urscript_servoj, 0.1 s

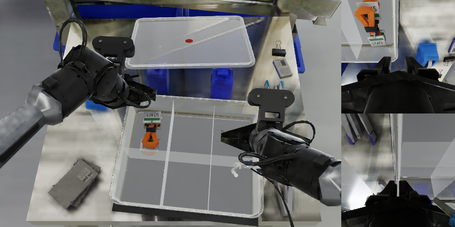R joints 39 90 -47 -43 35 76, 316 -153 66, 56 -4 -83, 7 100 0, 3. L joints -29 103 -79 10 54 -29, 376 131 101, 35 -1 -94, 6 100 1, 27. Camera 7 -14 705, 49 6 -87, 4 -100 -5
servoj([0.6830, 1.5687, -0.8284, -0.7562, 0.6141, 1.3321]) # right
rq_move(246) # right
servoj([-0.5018, 1.7909, -1.3839, 0.1684, 0.9453, -0.5084]) # left
rq_move(165) # left

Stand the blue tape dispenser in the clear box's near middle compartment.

rq_move(255) # right
servoj([-0.2918, 1.8809, -1.5283, 0.0758, 0.9809, -0.2610]) # left
rq_move(124) # left
